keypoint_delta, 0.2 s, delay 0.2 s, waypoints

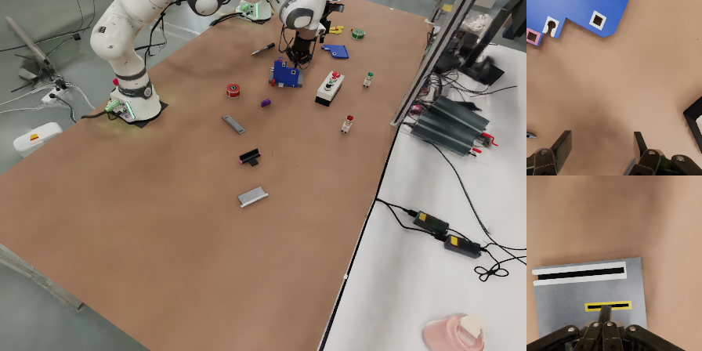R 206 787 1243, -7 99 13, 98 9 -18, 0. L 330 764 1450, 0 92 -38, 43 -35 -83, 67. Camera 863, 5 80 60, 100 -6 0

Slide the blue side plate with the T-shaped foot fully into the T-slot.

R507524500497501494497501492 L520500536502516523524502527
